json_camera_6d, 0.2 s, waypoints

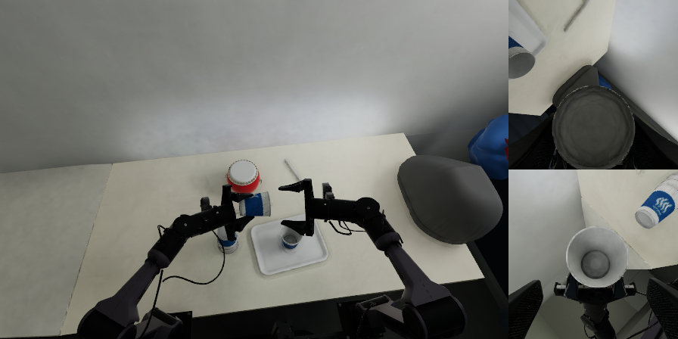R 90 105 818, -89 -2 45, 9 97 22, 99. L -18 111 847, 76 -18 63, -6 -98 -21, 63. Camera 1067, -2 -56 -83
{"right": {"position": [0.090, 0.105, 0.818], "rotation": [0.445, -0.236, 0.864, 0.086, 0.972, 0.221], "gripper": 0.099}, "left": {"position": [-0.018, 0.111, 0.847], "rotation": [-0.652, -0.116, 0.749, -0.065, -0.976, -0.207], "gripper": 0.063}}

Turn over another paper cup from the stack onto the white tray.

{"right": {"position": [0.090, 0.105, 0.818], "rotation": [0.446, -0.234, 0.864, 0.087, 0.972, 0.219], "gripper": 0.099}, "left": {"position": [-0.016, 0.110, 0.839], "rotation": [-0.639, -0.122, 0.759, -0.070, -0.974, -0.216], "gripper": 0.052}}
